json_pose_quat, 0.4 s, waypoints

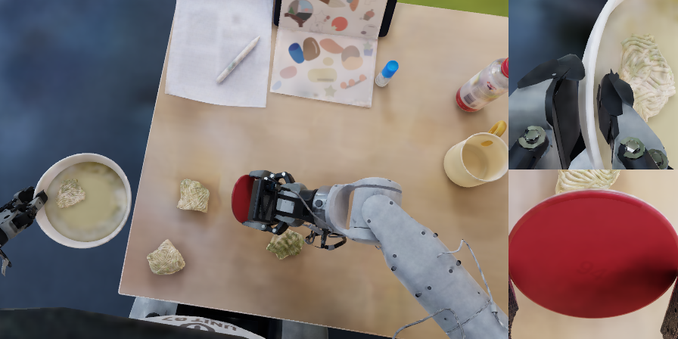R 303 -19 79, 2 86 -51, 100 -2 0, 87. L 257 434 -34, 74 -31 -60, 8 -84 53, 7. Camera 213 -41 920, 17 2 -98, 14 -99 0
{"right": {"position": [0.303, -0.019, 0.079], "rotation": [0.346, -0.623, -0.607, -0.353], "gripper": 0.087}, "left": {"position": [0.257, 0.434, -0.034], "rotation": [0.237, 0.882, 0.147, 0.379], "gripper": 0.007}}

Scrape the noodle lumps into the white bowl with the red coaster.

{"right": {"position": [0.296, 0.027, 0.057], "rotation": [0.349, -0.618, -0.608, -0.354], "gripper": 0.077}, "left": {"position": [0.263, 0.407, -0.064], "rotation": [0.218, 0.884, 0.139, 0.389], "gripper": 0.000}}
